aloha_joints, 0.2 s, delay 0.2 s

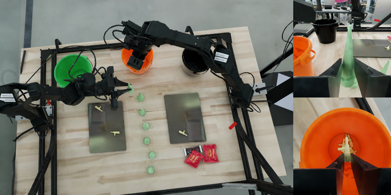R joints -29 131 121 -62 0 0, 255 -8 128, 15 27 -95, 87 -49 0, 9. L joints 22 96 27 53 19 5, 99 50 131, 3 -97 -26, -100 -4 0, 17. Camera -194 -6 1035, 25 -2 -97, -11 -99 -1
[0.381, 1.668, 0.477, 0.920, 0.324, 0.087, 0.21, -0.507, 2.294, 2.113, -1.088, -0.002, -0.005, 0.11]

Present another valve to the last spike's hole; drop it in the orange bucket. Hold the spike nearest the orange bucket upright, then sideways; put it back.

[0.381, 1.668, 0.477, 0.920, 0.324, 0.087, 0.00, -0.504, 2.377, 2.170, -1.115, 0.002, -0.004, 0.00]
